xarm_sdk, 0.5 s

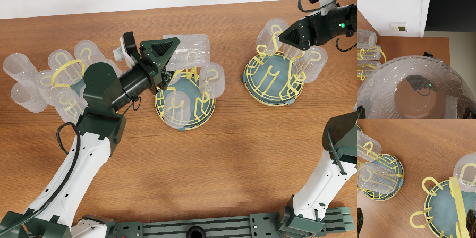R 441 -265 292, 37 55 -75, 55 -78 -30, 92. L 373 29 336, 59 -81 1, 0 0 100, 77. Camera 15 32 903, 34 0 -94, -6 -100 -2
right.set_servo_cartesian([440.8, -264.7, 291.9, -158.4, -36.1, 21.9])
right.set_gripper_position(840)
left.set_servo_cartesian([373.4, 28.6, 336.2, 89.7, 0.1, 35.8])
left.set_gripper_position(703)

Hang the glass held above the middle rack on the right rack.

right.set_servo_cartesian([401.5, -210.1, 323.4, -128.7, -32.7, -3.4])
right.set_gripper_position(850)
left.set_servo_cartesian([373.4, 28.6, 336.0, 89.8, 0.1, 35.8])
left.set_gripper_position(329)
